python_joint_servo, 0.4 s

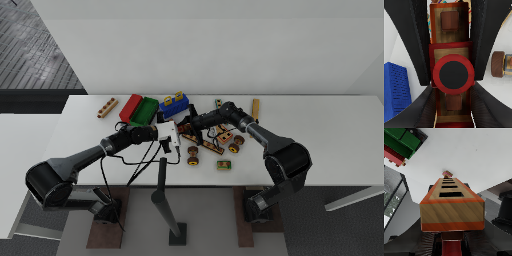R joints 27 90 -61 59 49 56, 265 2 202, 8 79 -61, -87 -24 -43, 31. L joints -38 77 -49 -31 20 69, 271 32 173, 48 -57 -67, -87 -23 -43, 31. Camera -175 -37 889, 54 0 -84, 0 -100 0
right.servo_j([0.479, 1.574, -1.071, 1.034, 0.862, 0.973])
right.gripper.move(0.031)
left.servo_j([-0.667, 1.346, -0.850, -0.538, 0.343, 1.210])
left.gripper.move(0.031)

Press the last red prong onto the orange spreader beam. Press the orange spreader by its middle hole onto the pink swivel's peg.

right.servo_j([0.464, 1.588, -1.057, 1.003, 0.829, 0.972])
right.gripper.move(0.000)
left.servo_j([-0.669, 1.320, -0.860, -0.528, 0.333, 1.200])
left.gripper.move(0.000)
